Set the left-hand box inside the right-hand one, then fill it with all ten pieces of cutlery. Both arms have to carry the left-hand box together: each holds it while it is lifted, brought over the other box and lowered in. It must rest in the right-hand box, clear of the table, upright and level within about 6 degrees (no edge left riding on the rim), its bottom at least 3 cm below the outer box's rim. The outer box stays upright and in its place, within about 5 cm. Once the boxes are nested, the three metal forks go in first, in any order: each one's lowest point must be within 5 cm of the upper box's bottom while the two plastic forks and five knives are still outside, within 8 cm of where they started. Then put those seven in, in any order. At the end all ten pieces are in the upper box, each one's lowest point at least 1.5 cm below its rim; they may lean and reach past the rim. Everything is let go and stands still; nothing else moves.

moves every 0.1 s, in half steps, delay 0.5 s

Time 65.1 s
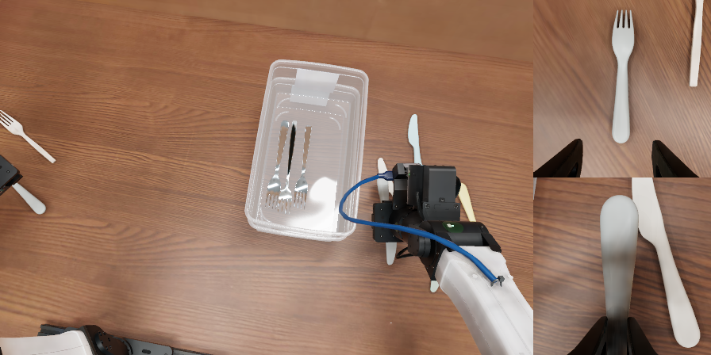C572 R556676289501593536600499502013 L378663298472594518562504578044

L500494500
hold
hold
hold
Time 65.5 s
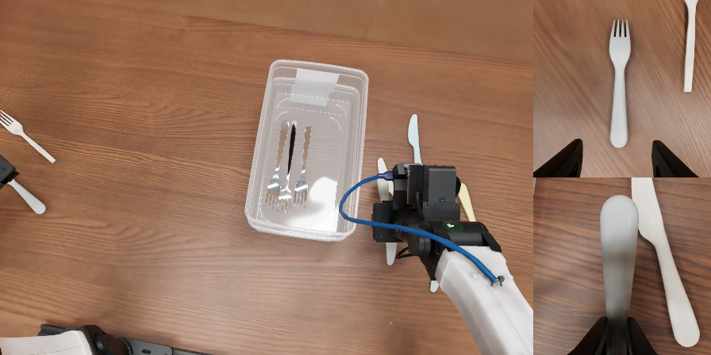C572 R556676289501593536600498502013 L377660299471593521563502577044

hold
R496482503500502498490 L496518499
R494464503 L492538501
R488414514503504491490 L484586503
R485374521506508487490 L485640494493500495500
R481344534511510482490 L492662487486500490500
R482338538513514482490 L499654484484500489500
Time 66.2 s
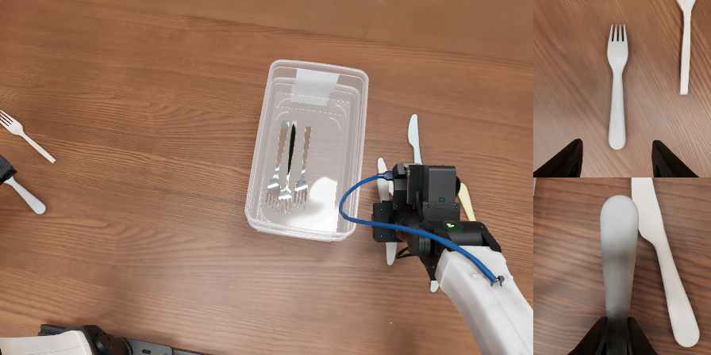C572 R556676289501594534600498502013 L377660300471593522563501577044

R473362543509516480490 L502610488488502492500
R460388551507518481490 L506582487491502493500
R438440567503518479490 L511556482491500493500
R424474578500520478490 L513544482491500493500
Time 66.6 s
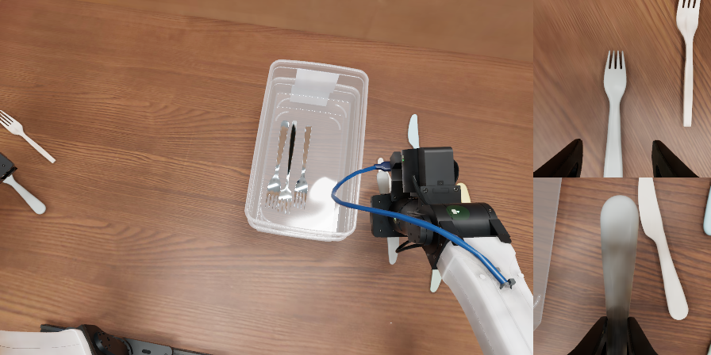C572 R552659290506595531600493502013 L371673304468591526563500578044

R420508580500520478490 L515538479491500493500
R424528578503520479490 L515536481493500493500
R451568557503520479490 L515536481493500495500
R474596541503520479490 L515536481493500495500
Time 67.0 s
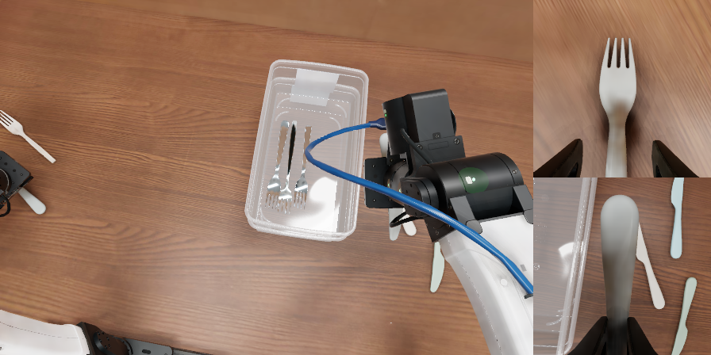C572 R543635297516592535599483498013 L369683305469592525563500578044

R500622522501518482490 L513530482493500495460
R517644505497514482490 L507516491495500497460
R527648491491510485490 L502506498498500498478
R530640487490506488490 L504504499498500498486
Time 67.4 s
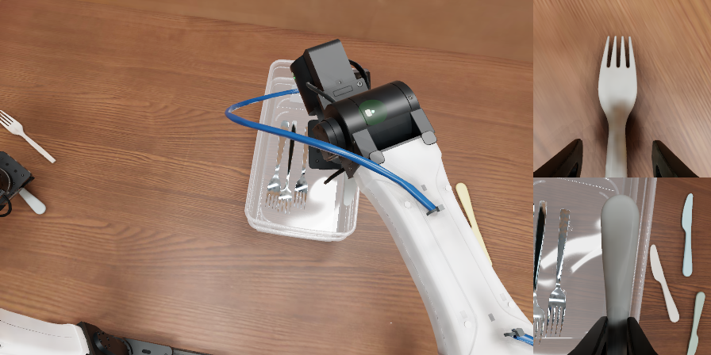C572 R528637309527591533596473494013 L369684305469592525563500578044

R526608487490504491490 L502504500500500498486
R526582487492504491490 L502504500500500498486
R523556490493504493490 L504482499
R521540490493504493490 L504460499
